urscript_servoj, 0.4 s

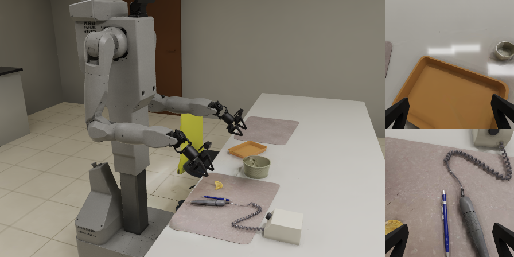R joints 6 -8 0 98 -1 -41 1, 594 -274 140, 78 -5 -63, 3 -99 11, 89. L joints -5 10 0 -97 1 40 -1, 605 300 144, 79 10 -61, 0 -99 -16, 89. Torso joints -152. Base. Camera 1080 -1653 884, -36 87 -34, 92 38 0
servoj([0.1046, -0.1358, 0.0025, 1.7100, -0.0118, -0.7133, 0.0167]) # right
rq_move(2) # right
servoj([-0.0846, 0.1670, -0.0002, -1.6859, 0.0152, 0.6928, -0.0196]) # left
rq_move(3) # left
set_torso([-0.152])
set_base([0.000, 0.000, 0.0000])

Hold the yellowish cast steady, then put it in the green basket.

set_base([0.021, 0.001, 0.0000])
